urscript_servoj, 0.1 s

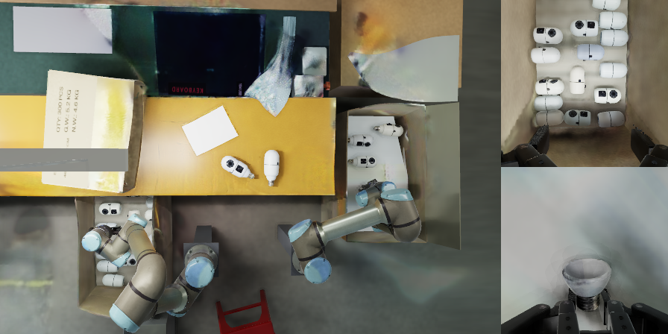R joints 22 -12 102 -173 -93 -111, 289 -648 160, -9 11 -99, -68 72 14, 26. L joints 144 -67 132 -155 -91 55, 143 675 512, 0 0 -100, 0 100 0, 87. Camera 520 190 2660, -4 -8 -100, 0 -100 8
servoj([0.3771, -0.2120, 1.7759, -3.0132, -1.6176, -1.9396]) # right
rq_move(178) # right
servoj([2.5179, -1.1737, 2.3011, -2.7009, -1.5813, 0.9621]) # left
rq_move(2) # left

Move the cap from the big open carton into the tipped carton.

servoj([0.3770, -0.2383, 1.7959, -3.0076, -1.6174, -1.9391]) # right
rq_move(255) # right
rq_move(3) # left
